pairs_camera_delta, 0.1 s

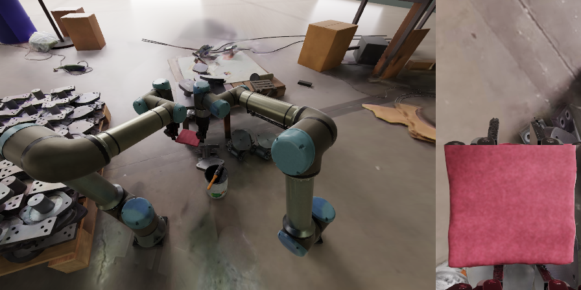R -82 -36 1017, -4 70 71, 30 -67 68, 31. L -241 -49 1025, 4 72 70, 29 -68 68, 30. Camera 954, 0 -71 -71

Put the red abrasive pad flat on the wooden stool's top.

R: position x=+5 y=-17 z=+1 rotation rx=+0.1 ry=-0.9 rz=-0.3 grip=-1 | L: position x=+12 y=-12 z=+1 rotation rx=-0.6 ry=-0.1 rz=-0.8 grip=+1
